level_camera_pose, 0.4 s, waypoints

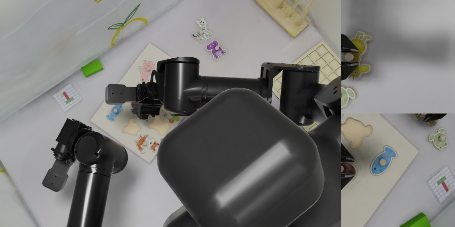R -97 1209 213, -38 93 0, -2 0 100, 17. L -241 1215 94, -1 100 0, -90 -1 44, 13. Camera 1236, 0 99 16, 100 0 0
R476802303462593500498500600017 L440804273499600500410499544013

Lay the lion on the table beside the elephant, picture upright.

R476802304462593499498500600000 L440803273500600500410500544028
